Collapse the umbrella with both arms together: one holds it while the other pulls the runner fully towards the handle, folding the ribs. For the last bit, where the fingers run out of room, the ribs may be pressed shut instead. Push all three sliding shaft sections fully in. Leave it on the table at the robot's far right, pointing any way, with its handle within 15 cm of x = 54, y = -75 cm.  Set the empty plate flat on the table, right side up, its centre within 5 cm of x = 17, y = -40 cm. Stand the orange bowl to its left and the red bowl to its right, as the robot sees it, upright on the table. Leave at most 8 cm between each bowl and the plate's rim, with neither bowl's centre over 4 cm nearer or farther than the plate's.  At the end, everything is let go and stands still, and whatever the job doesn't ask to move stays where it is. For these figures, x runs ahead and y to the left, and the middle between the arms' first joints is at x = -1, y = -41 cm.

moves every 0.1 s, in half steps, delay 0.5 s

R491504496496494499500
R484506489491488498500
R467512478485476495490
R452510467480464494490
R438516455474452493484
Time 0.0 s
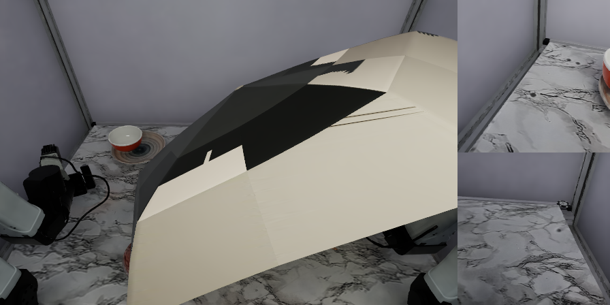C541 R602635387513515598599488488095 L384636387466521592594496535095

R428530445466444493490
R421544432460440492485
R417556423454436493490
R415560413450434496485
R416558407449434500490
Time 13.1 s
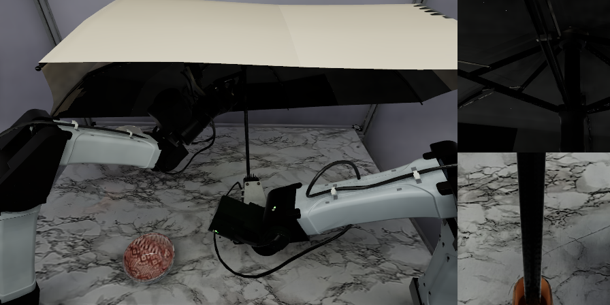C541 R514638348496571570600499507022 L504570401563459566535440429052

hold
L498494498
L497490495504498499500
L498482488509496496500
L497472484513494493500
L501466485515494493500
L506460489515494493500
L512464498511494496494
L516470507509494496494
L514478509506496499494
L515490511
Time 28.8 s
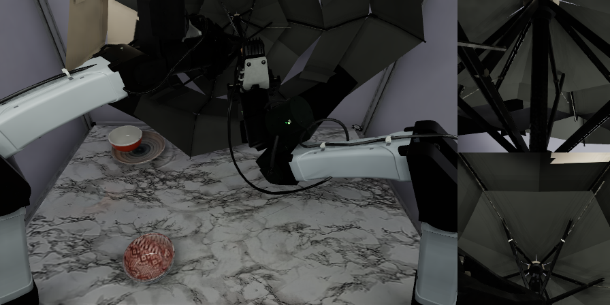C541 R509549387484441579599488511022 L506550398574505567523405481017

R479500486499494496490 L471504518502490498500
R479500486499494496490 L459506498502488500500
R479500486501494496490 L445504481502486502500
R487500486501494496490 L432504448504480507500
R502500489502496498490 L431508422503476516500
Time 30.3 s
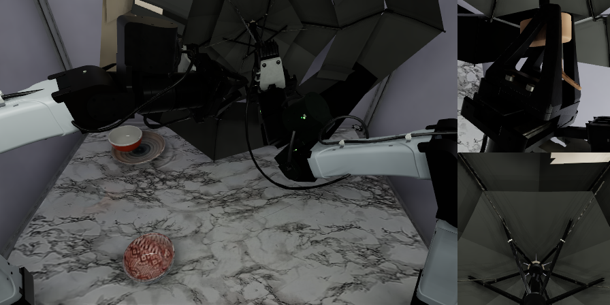C541 R517552392483445582598480507022 L507557363581519555534408483029

R489502488 L467478568509474492500
R492502489 L470476563509476492500
R492502491 L477478548509480492500
R496502493 L489480525507486494500
L494484509505492495500
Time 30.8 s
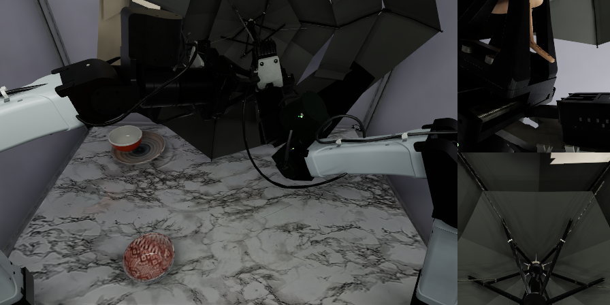C541 R517552392483445582598480507022 L510556360585519549532407481029

L496492503
R502504502
R500506502
R501508504 L501504496
R499508504 L501504496
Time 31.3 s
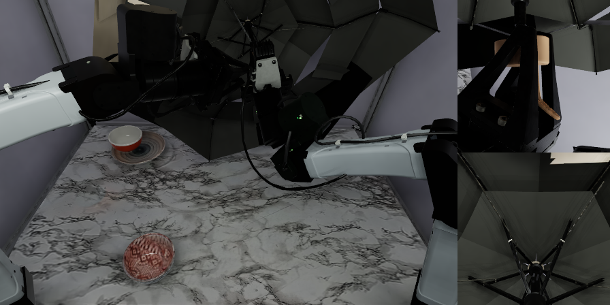C541 R515552391482445581598480508022 L506554368580515558531407482029

R498506502 L499504496
R498506502 L500504498
R498504502 L500504498
L500504498
L500504498
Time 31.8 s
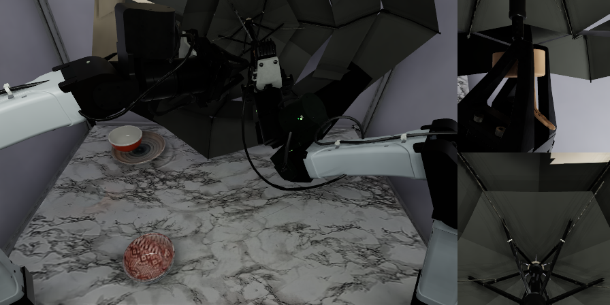C541 R516551391483444581598482508022 L506552369579513559530406481029

L500504498
L500504498
L500504498
R506504501499500496490 L478508494498494500500
R512506500499498494490 L458510492498486500500
R526510499495498487490 L426516476496474499500
R542504496496496482490 L404506460496464493500
R565494499496496480490 L401496436494472481492
R584480501500496480490 L409490425492482471492
R591480506500496480490 L408502441491492465485
R585492507497496476490 L408512459489498464490
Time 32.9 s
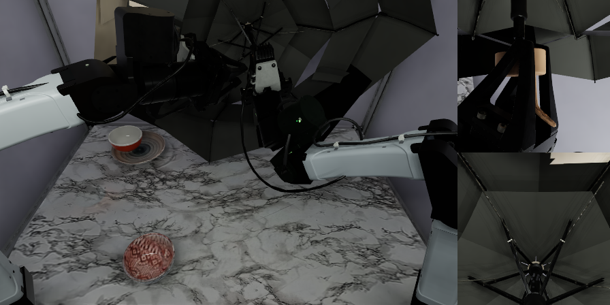C541 R515555391482446582598479508022 L504555369578515561532407483029

R575506509494494473490 L403528485489502464489
R567514511494494473490 L401536504488508462495
R557512509495494475490 L395538525489512464491
R550506504496494478490 L398536533489520467500
R534496495499494484490 L402518542493528475500
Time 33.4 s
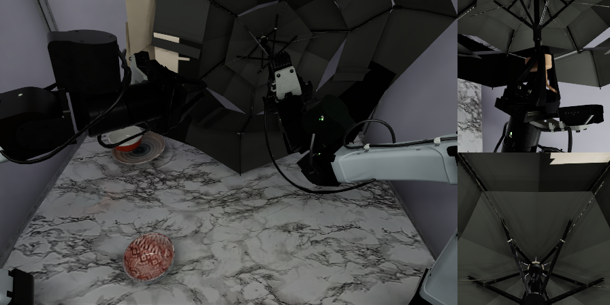C541 R528560394476454585593465508022 L485557357571512569526404489015

R524486489502494489490 L408508547496536480500
R516476487505494495490 L428500555497542486500
R512476487505494497490 L449500561498548492500
R512476487504492499490 L492502563497550495500
R514478487504490501490 L518488560499550496500
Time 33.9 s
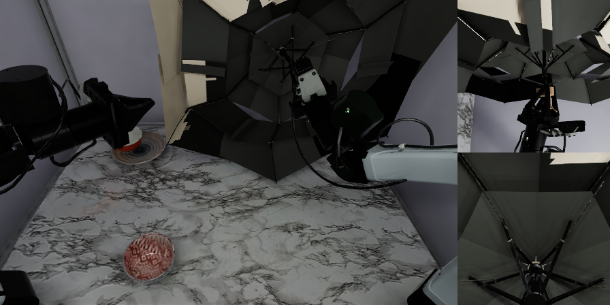C541 R541566399470465588587452511022 L460566363569504572510401496000

R514478487502486502490 L554474544503544495500
R513478485500482502490 L569458531509536494500
R511480484500480502490 L589464517507528494500
R507482484498478502490 L604482508501522496500
R507486484496478503490 L613496502497516495500
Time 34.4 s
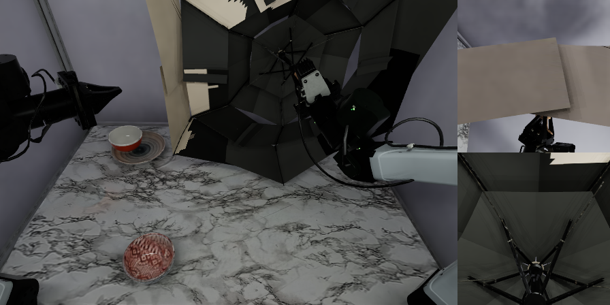C541 R541566399464467587584448515022 L441570382576504565503400502000

R505490485495478503490 L611502506495510495500
R507496484492476502490 L607508515494506491500
R505502487490476500490 L605510524492506491500
R496504480489472498490 L607516525492510489500
R482504473489468498490 L615518522489516488500
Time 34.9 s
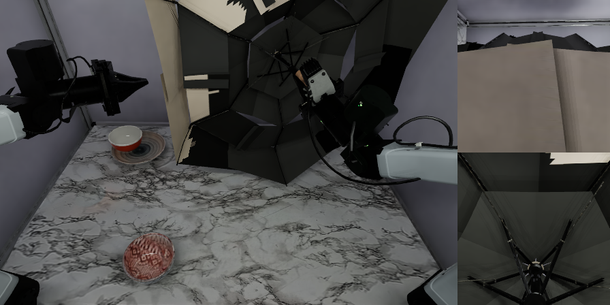C541 R542566399455469583581447524022 L456568388588503548502400502000

R472498465491462498490 L617522515489520486500
R472488461494460501490 L618524511489524486500
R478480462496464503490 L613524512489522486500
R485474464496468503490 L604518518491520487500
R490470469498474502490 L594506520493514487500
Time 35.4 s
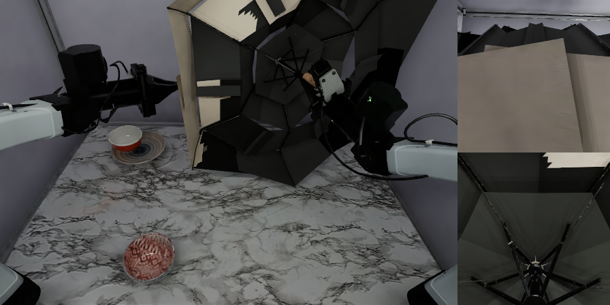C541 R547569401451475583579448531022 L471572393589504546501400506000

R492466473501478504490 L588496521496510489500
R495456475505484505490 L577490517498508490500
R497448476509488506490 L569488517498506492500
R498444480511492506490 L532490506499504494500
R502442481511494506490 L503494493499504494500
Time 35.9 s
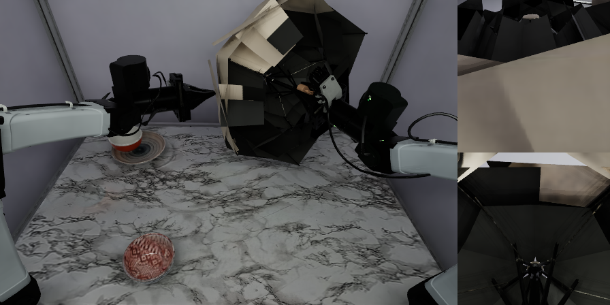C541 R544576400437485576571449549022 L490580399592503539497401514000

R500444482513494505490 L447496472
R501444484513494505490 L404498458
R502450489511496506490 L361492440
R506464499509502504490 L340462436507502493500
R507484505502506508490 L367450437510506490500
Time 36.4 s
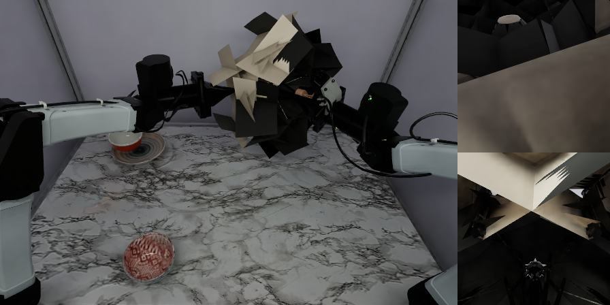C541 R543579399431490572567451556022 L503580404594500534494401515000

R507498507494508511490 L400462439511508492500
R508502509478510533490 L450482455505510495500
R508504511464516552490 L483502467500510498500
R508508509452518567490 L500502480498510498500
R510516508446520574490 L501500484498508498500
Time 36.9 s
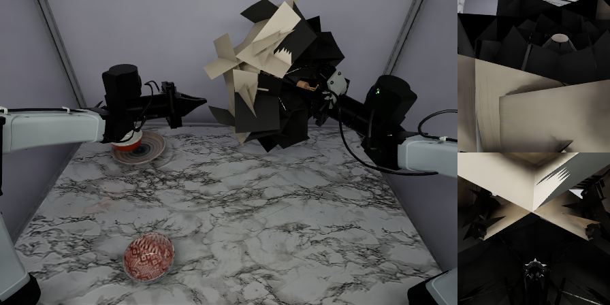C541 R542572396428485567564450558022 L485585399593503536495402520000

R516526511456518556490 L499500486498506498500
R521530514468516535490 L500500488
R523534514481514518490 L500500490
R518536511487512509490 L498500492
R514536507491510504490 L499496494
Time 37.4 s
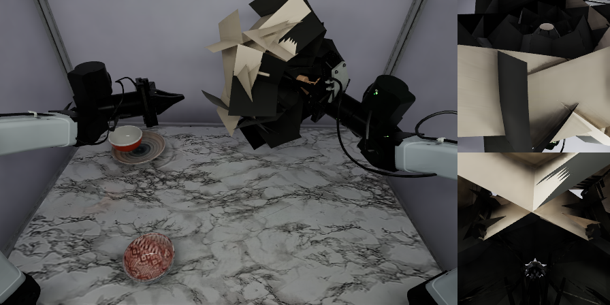C541 R541568395434479572574474561022 L472580394594499535493401515000

R511534506492508502490 L497494496
R507530505494506499490 L500494498
R504518501
R500506500
hold
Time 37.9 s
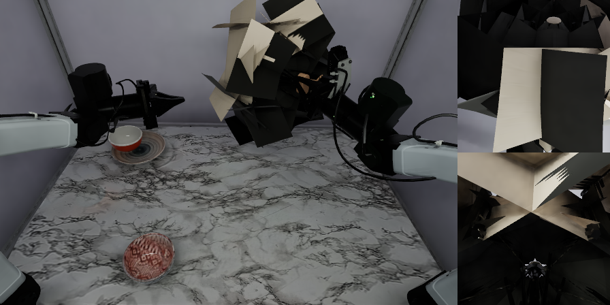C541 R542568396441477578580497560022 L472581392594499533493402517000

hold
hold
hold
hold
hold
